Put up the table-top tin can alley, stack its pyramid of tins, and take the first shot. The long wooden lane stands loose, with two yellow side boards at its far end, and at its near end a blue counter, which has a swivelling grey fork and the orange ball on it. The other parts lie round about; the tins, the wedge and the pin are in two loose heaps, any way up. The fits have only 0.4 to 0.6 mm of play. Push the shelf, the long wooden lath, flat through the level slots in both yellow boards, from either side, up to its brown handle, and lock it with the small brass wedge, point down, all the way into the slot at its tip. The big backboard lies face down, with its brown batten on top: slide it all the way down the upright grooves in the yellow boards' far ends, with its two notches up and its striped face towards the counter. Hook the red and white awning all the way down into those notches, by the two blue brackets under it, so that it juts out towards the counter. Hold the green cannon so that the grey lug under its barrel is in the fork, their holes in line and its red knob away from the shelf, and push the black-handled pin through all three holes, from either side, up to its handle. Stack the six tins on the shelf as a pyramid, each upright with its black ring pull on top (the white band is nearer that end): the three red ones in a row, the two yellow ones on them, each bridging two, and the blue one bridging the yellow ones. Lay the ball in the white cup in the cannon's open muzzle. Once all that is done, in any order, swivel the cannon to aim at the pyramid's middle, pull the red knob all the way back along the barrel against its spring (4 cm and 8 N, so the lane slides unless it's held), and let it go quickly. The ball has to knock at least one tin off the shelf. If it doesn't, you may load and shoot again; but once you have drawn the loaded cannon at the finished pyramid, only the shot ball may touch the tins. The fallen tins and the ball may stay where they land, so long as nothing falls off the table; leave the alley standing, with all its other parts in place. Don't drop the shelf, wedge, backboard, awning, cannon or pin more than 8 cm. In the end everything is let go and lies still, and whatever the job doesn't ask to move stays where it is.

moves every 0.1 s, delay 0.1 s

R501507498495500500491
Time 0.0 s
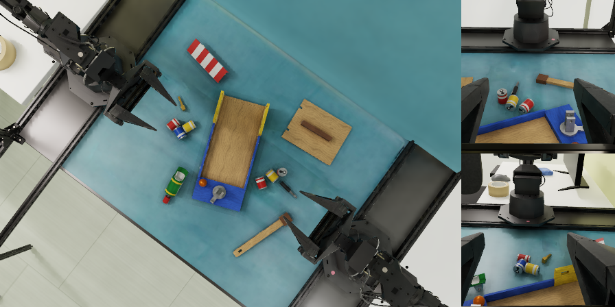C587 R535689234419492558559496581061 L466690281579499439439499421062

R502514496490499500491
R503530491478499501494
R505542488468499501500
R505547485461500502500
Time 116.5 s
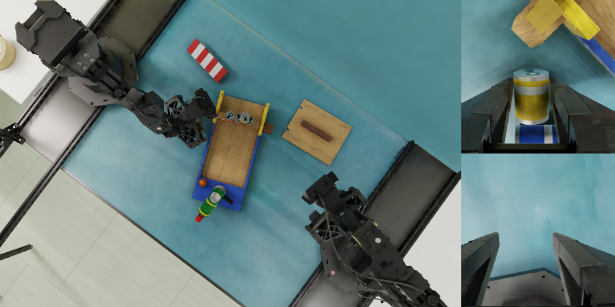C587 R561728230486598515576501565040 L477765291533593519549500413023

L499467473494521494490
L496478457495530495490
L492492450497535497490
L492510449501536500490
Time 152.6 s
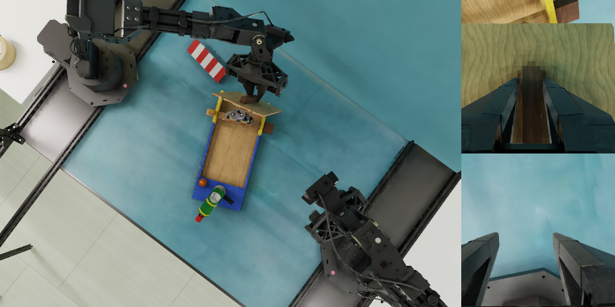C587 R561728230486598515576501565040 L517729301504589455588476459014

L485525506499487522490
L489522504499492516490
L494513503499496509490
L498507503499497505490
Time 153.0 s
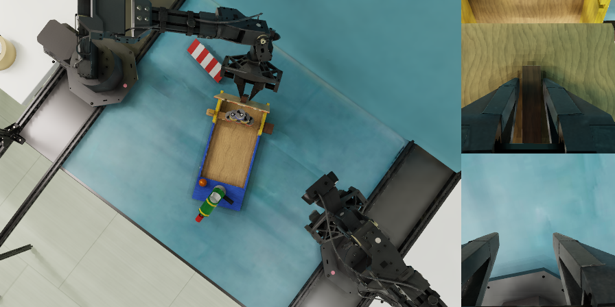C587 R561728230486598515576501565040 L513736302490588454596496472014

L499504503499498503490
L499503503
L499503503
L500502502
L500501502
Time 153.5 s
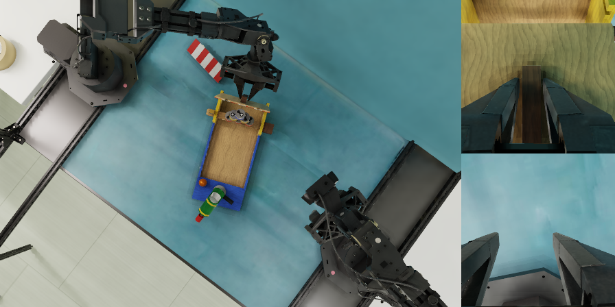C587 R561728230486598515576501565040 L512737303488588454596499474014

hold
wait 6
L500503501
L500507502501500499490
L500506502
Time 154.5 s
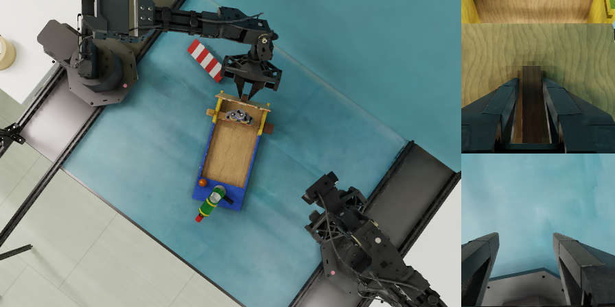C587 R561728230486598515576501565040 L512737303488588453597499475014

L498505502
L496505501
L496504501
L496504501
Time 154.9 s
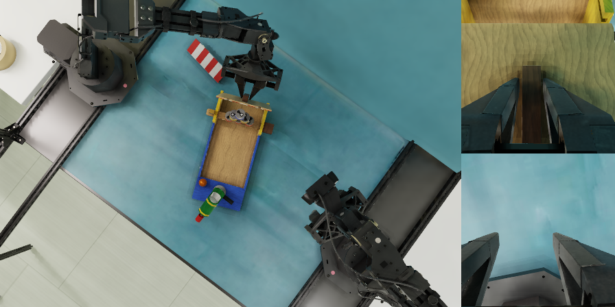C587 R561728230486598515576501565040 L513737303490588454597498475014

L496504501
L497505501
L499504501
L499504501
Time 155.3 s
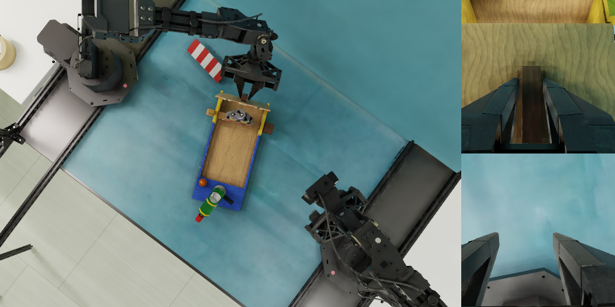C587 R561728230486598515576501565040 L512738303489588454597499475014

L499504501
L498503500
L499502499
L498502498
L498502497501500500490
L498502496
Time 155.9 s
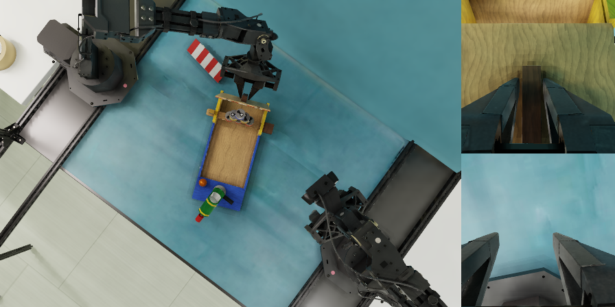C587 R561728230486598515576501565040 L512739304489588454597499475014

L498502496501499500490
L498502496
L498502495
L498502496500501501490
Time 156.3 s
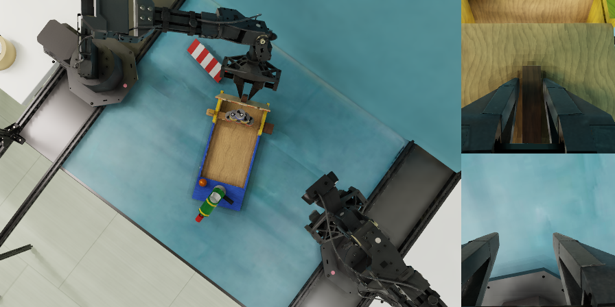C587 R561728230486598515576501565040 L512739303490588454597498476014

L498503497499502501490
L498502497499503501490
L498502497499503501490
L499501499497501501490
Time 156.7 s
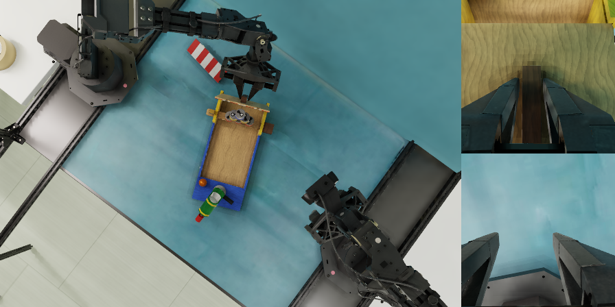C587 R561728230486598515576501565040 L512739303489588453597498475014

L500501500496500502490
L500502501495500502490
L501501501494499502490
L501501503492500502490
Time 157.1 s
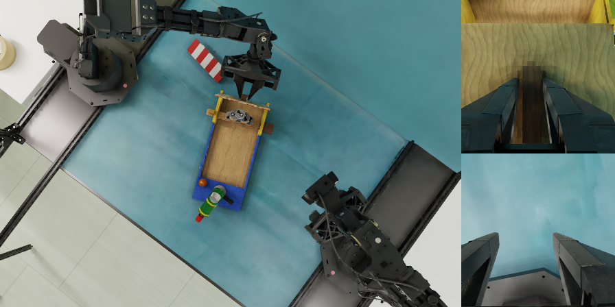C587 R561728230486598515576501565040 L512739304488586450597498475014

L502502505491500503490
L501503506491501503490
L502503506491501503490
L502502506492500502490
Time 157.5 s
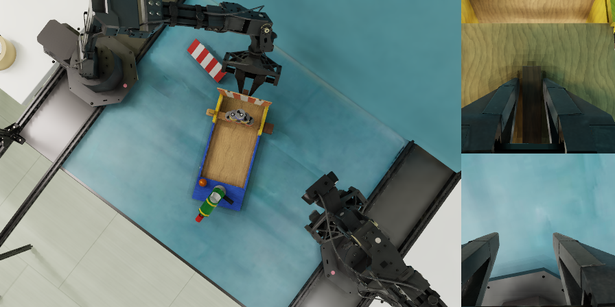C587 R561728230486598515576501565040 L512740305486579441597499475014

L503503506492500502490
L502503506492500502490
L502502506492500502490
L502503505495500501490
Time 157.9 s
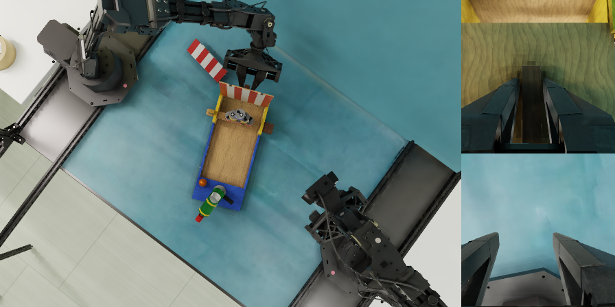C587 R561728230486598515576501565040 L513741306483573433597500475014

L502503504499500500490
L502505503
L502505502501500498490
L501506502
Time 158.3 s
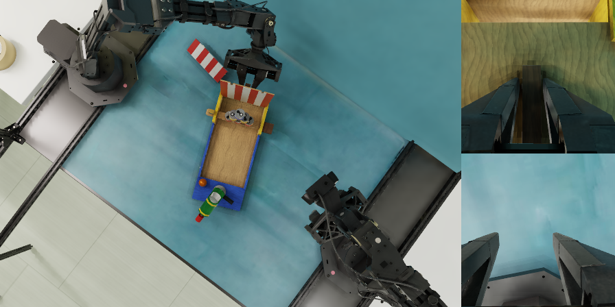C587 R561728230486598515576501565040 L513743306482571432597500475014

L501507501
L500507502
L501507502
L500508502
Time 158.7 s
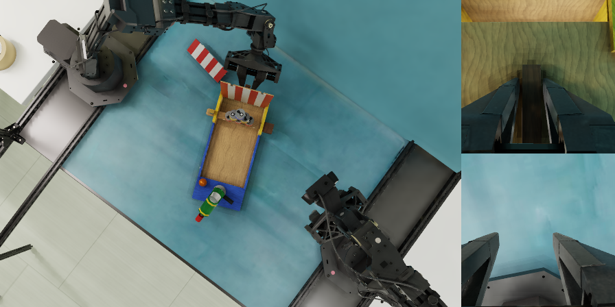C587 R561728230486598515576501565040 L513746306483571432597500475014

L500507501
L500507501
L500507501
L500507502
